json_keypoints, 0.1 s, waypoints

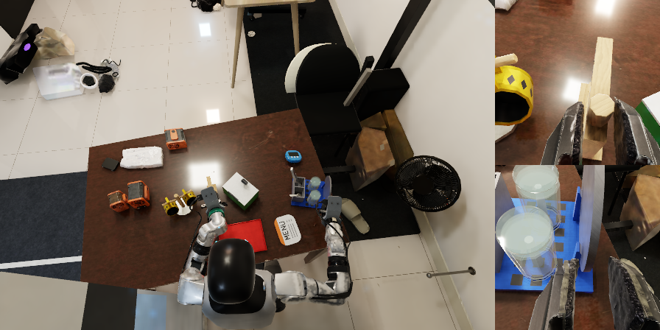R 311 -363 90, 86 -16 -48, -18 -98 1, 21. L 362 118 116, 87 24 -44, 26 -96 0, 23. Camera -32 -31 1135, 46 0 -89, -3 -100 -1
{"right": {"points": [207.3, -343.9, 147.3, 314.4, -343.3, 89.4, 307.2, -383.4, 90.0]}, "left": {"points": [257.7, 89.8, 169.3, 367.4, 97.2, 116.4, 356.0, 139.2, 116.5]}}

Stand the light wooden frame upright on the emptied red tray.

{"right": {"points": [187.8, -328.7, 161.0, 289.2, -319.3, 94.4, 285.4, -360.0, 95.3]}, "left": {"points": [259.1, 91.0, 171.3, 366.9, 108.2, 120.0, 360.2, 132.0, 119.9]}}
